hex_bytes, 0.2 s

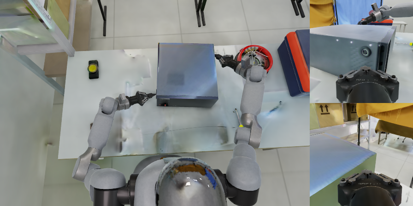R 363 1100 683, -59 41 70, 76 0 65, 0. L -11 1144 434, 88 31 36, 38 0 -92, 0. Camera 1228, -1 95 31, 100 1 0

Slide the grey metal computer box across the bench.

81A7D281C81F8287F3FFF8148218207C6840812FFF
